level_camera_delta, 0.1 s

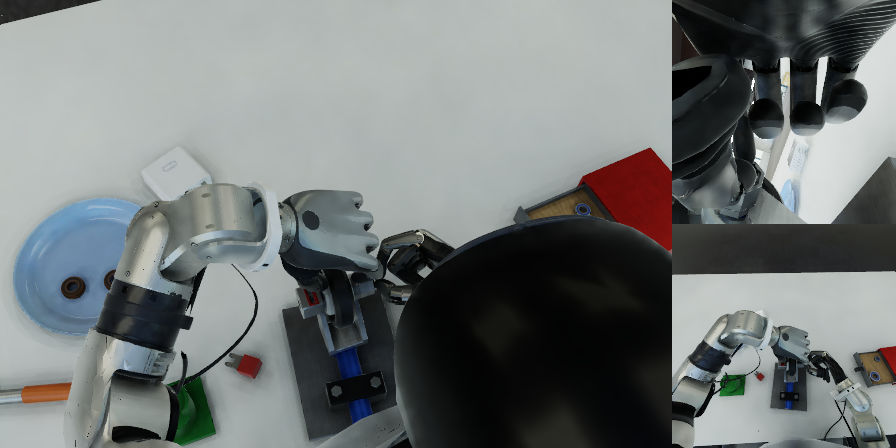R 38 615 296, -98 3 -20, 20 0 -98, 0, tips -1 -82 130, -4 -96 127, 5 -76 88, 19 -80 85, 30 -85 75. L 3 587 281, 0 100 -1, 98 0 22, 22, tips -1 78 134, -4 114 134, 7 79 84, 22 81 85, 36 82 77. Camera 714, 0 86 50, 100 0 0

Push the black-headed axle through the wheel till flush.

R498501498500498500500i500500500l500500500 L500500500500500500499t500501500r500500500
